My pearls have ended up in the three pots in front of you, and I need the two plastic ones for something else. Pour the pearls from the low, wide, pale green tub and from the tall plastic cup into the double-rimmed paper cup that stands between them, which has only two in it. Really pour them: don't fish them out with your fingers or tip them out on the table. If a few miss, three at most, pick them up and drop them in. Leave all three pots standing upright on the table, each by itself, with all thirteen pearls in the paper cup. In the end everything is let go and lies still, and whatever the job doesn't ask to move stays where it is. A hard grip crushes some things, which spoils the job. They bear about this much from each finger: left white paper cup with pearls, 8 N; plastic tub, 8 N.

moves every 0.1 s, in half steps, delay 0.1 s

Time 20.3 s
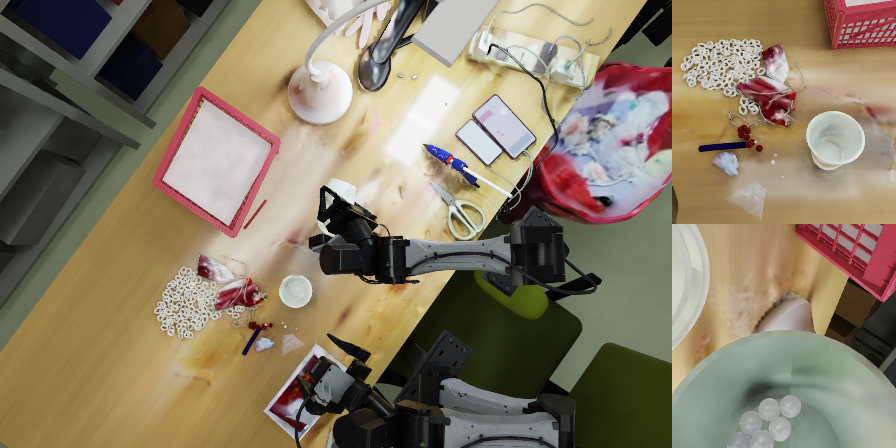C588 R500779275463555574438426524081 L488754195433556549559501581097

R507508500523490481500
R513514501524490478500
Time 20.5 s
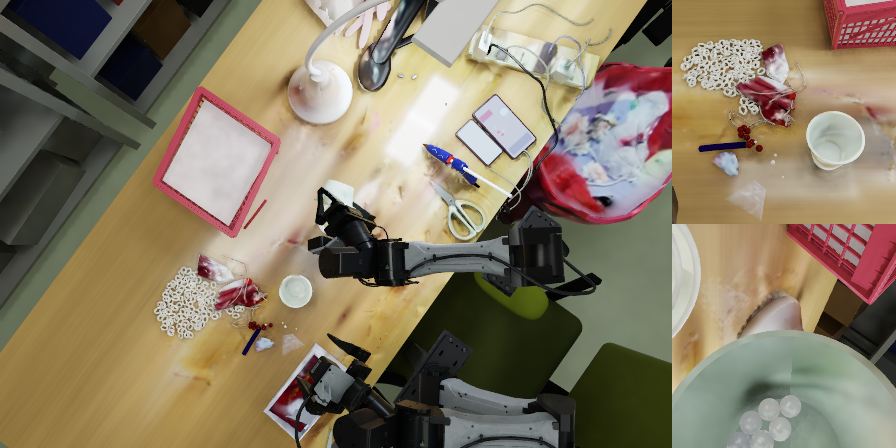C588 R498777274461552576436425519081 L488754195433556549559501581097

R516520501522492476500
R517522500524492475500
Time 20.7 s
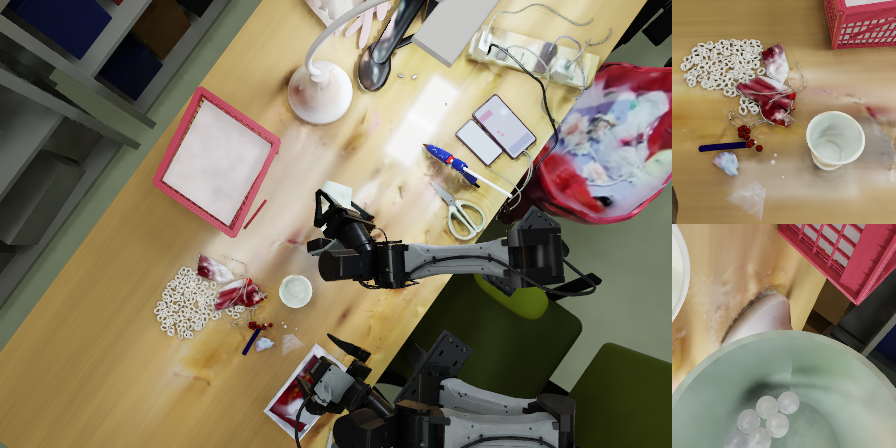C588 R498777274461549578435426514081 L488754195433556549559501581097

R517522500525492477500
R517520500527490476500
